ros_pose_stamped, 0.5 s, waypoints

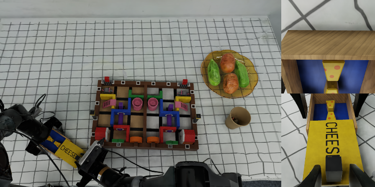R 121 195 51, 48 71 -51, 83 -56 -2, 27. L 199 314 18, -15 -22 -96, 83 -56 0, 89. Camera 0 -2 866, 42 -3 -91, -4 -100 2
right_pose: {position: {x: 0.1208, y: 0.1949, z: 0.0509}, orientation: {x: -0.770, y: -0.403, z: -0.434, w: 0.237}}
right_gripper: {position: 0.0268}
left_pose: {position: {x: 0.1987, y: 0.3136, z: 0.0185}, orientation: {x: 0.875, y: 0.466, z: -0.118, w: 0.062}}
left_gripper: {position: 0.0885}

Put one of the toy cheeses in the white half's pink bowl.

right_pose: {position: {x: 0.1188, y: 0.1803, z: 0.1093}, orientation: {x: -0.767, y: -0.407, z: -0.435, w: 0.238}}
right_gripper: {position: 0.0277}
left_pose: {position: {x: 0.2035, y: 0.3198, z: 0.0493}, orientation: {x: 0.879, y: 0.473, z: -0.058, w: 0.026}}
left_gripper: {position: 0.0888}
